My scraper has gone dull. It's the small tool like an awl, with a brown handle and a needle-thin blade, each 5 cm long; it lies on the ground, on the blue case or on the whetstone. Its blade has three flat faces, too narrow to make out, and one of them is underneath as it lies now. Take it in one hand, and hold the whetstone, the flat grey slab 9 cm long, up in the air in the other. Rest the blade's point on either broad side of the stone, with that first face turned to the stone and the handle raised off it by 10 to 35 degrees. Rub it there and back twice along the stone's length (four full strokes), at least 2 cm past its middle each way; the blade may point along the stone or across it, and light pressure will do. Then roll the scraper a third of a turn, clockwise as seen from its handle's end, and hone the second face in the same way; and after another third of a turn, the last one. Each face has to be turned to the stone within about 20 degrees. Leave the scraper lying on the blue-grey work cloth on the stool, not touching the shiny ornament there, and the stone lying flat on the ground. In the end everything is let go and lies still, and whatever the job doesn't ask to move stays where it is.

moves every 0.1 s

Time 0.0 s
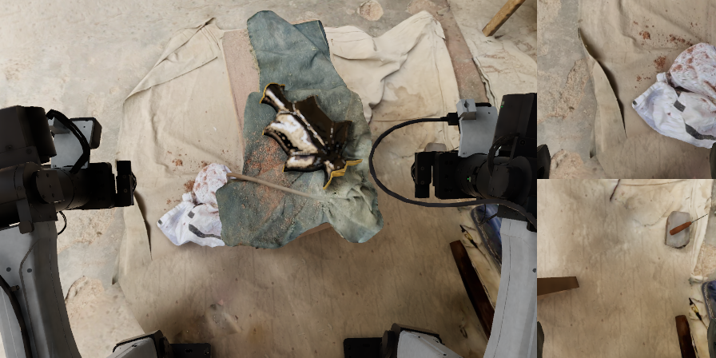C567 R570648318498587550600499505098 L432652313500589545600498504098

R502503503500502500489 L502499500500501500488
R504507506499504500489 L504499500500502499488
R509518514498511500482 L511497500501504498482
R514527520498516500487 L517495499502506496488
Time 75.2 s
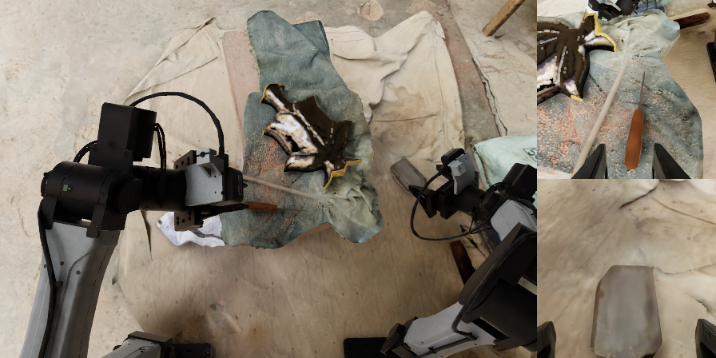C567 R585708340450555567581502559084 L490641304581556515507515401029

hold
hold
hold
hold
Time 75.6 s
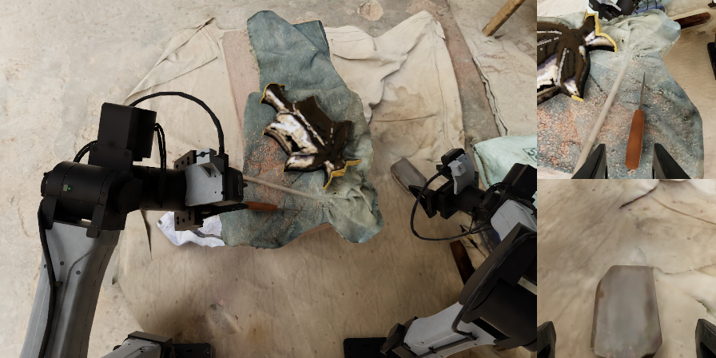C567 R585708340450555567581502559084 L490641304581556515507516401029

hold
hold
hold
hold
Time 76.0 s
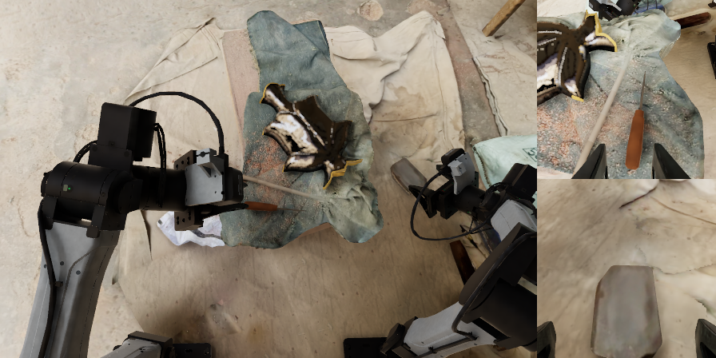C567 R585708340450555567581502559084 L490641304581556515507516401029

done
